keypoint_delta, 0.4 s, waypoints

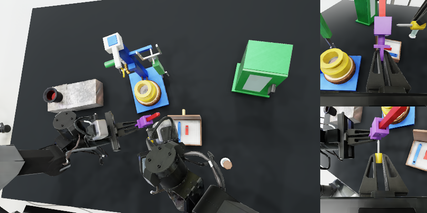R -148 528 13, -54 64 54, 83 50 24, 11. L -200 571 57, 93 25 26, 26 3 -97, 5. Camera 703, -23 96 18, 97 23 0

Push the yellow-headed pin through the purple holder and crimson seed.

R499501505511508503494497498 L500500500498500505501500495
